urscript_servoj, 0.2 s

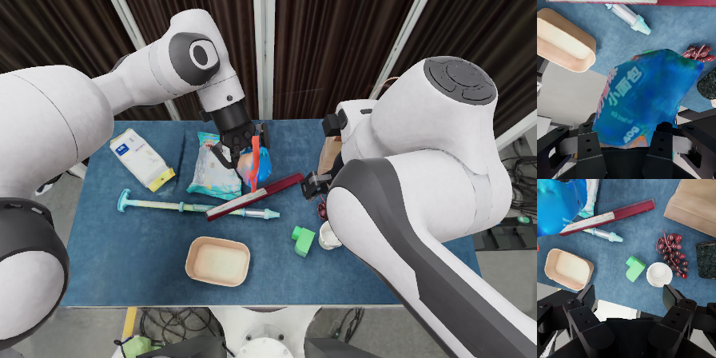R joints 33 -32 -19 -144 0 119 -41, 389 -132 335, 4 18 -98, 22 -96 -17, 76. L joints 20 28 -37 -97 -16 87 -95, 475 25 257, -63 -35 -70, 55 -84 -7, 45. Camera 175 -19 872, 41 1 -91, 2 -100 -1
servoj([0.5737, -0.5530, -0.3311, -2.5107, -0.0030, 2.0691, -0.7180]) # right
rq_move(26) # right
servoj([0.3447, 0.4844, -0.6528, -1.6926, -0.2820, 1.5183, -1.6593]) # left
rq_move(119) # left

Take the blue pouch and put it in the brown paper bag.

servoj([0.6549, -0.4747, -0.3700, -2.4457, 0.0587, 2.1154, -0.8722]) # right
rq_move(27) # right
servoj([0.3375, 0.5717, -0.6140, -1.5663, -0.3145, 1.3631, -1.8025]) # left
rq_move(120) # left
